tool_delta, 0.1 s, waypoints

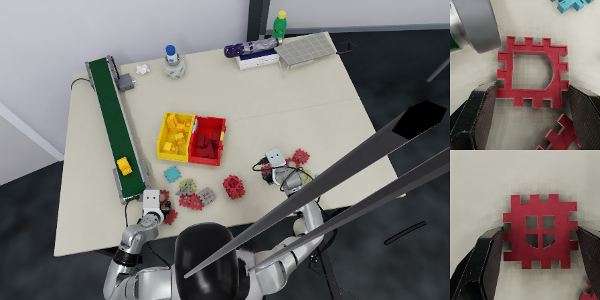R 151 990 393, -23 83 50, 91 1 41, 53. L -236 993 282, 1 72 70, 100 -1 0, 52. Camera 1004, -1 90 44, 100 1 0

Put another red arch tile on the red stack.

R504500495501501500510 L503502492500500500477
